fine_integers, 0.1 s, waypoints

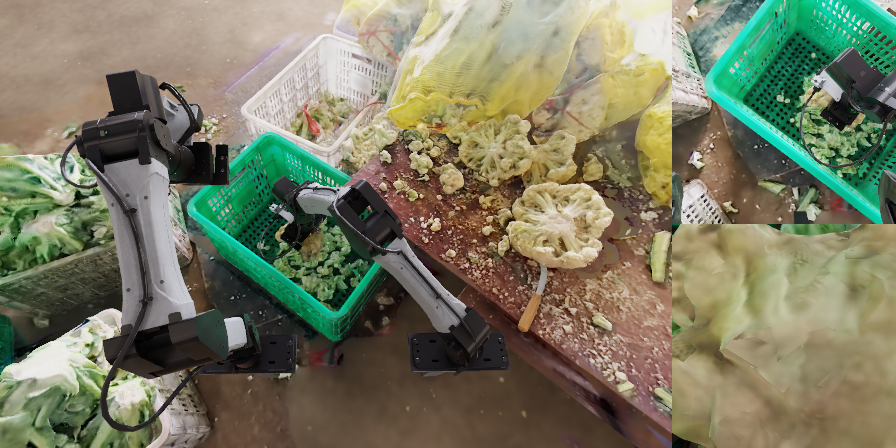R 367 135 -157, 6 11 -99, 80 -60 -2, 90. L 273 281 302, 48 2 -88, 2 -100 -1, 98. Camera -127 24 835, 47 1 -88, -1 -100 -2
36663,13520,-15709,-27422,-13769,-1484,8996,27339,28116,30215,-30275,-183,-7770,9820

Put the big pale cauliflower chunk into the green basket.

38902,15690,-17917,-27277,-13576,-2626,8070,27334,28113,30215,-30277,-181,-7768,9820
